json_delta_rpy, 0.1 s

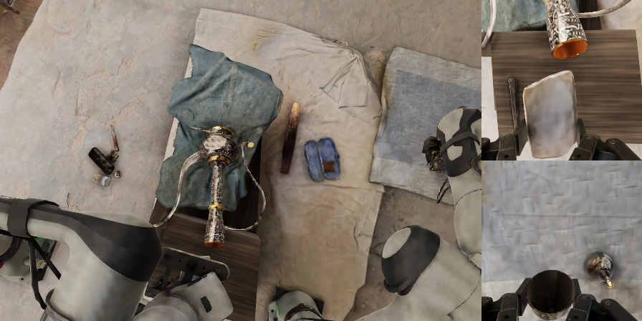R 635 -779 103, 0 1 -100, 0 -100 -1, 50. L 96 -149 402, 0 0 -100, 0 -100 0, 58. Camera 277 -207 1045, 16 5 -99, 27 -96 0

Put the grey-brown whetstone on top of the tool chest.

{"right": {"position": {"x": 0.1, "y": 1.4, "z": -5.0}, "grip": 0.12}, "left": {"position": {"x": 0.0, "y": 0.3, "z": -5.2}, "grip": 0.20}}
